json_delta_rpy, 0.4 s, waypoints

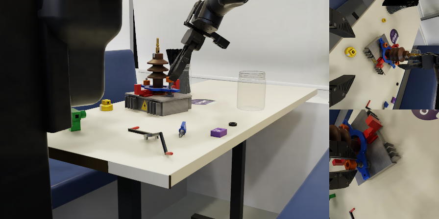R 475 5 128, -35 36 -87, -71 -70 0, 24. L 313 302 204, 46 -64 -61, -81 -59 0, 84. Camera -680 -699 297, 83 53 -21, 54 -84 0

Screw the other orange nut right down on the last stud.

{"right": {"position": {"x": -1.0, "y": -0.7, "z": -12.0}, "rotation": {"roll": 0.0, "pitch": 0.1, "yaw": 0.1}, "grip": 0.10}, "left": {"position": {"x": 0.0, "y": 0.3, "z": -0.1}, "grip": 0.79}}
